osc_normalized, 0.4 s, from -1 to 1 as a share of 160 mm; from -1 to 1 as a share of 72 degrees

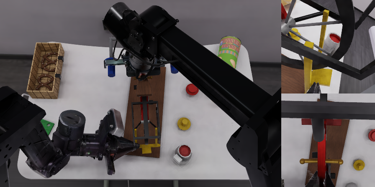R 370 -5 211, 25 0 -97, 6 -100 1, 8. L 208 15 92, 7 -94 -34, -89 -21 41, 0. Camera 2 0 866, 42 0 -91, 0 -100 0

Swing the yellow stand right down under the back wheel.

[0.000, 0.000, 0.000, 0.000, 0.000, 0.000, 1.00, 0.119, 0.010, -0.027, 0.000, 0.000, 0.000, 1.00]
